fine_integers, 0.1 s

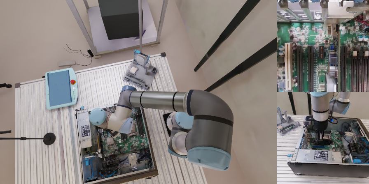R 441 -86 115, -1 7 -100, -100 7 2, 15. Camera 296 37 1114, -8 -28 -96, -96 27 0
44128,-8579,11530,-21100,22685,930,1474

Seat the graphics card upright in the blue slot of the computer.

43925,-8524,10489,-21066,22675,953,24
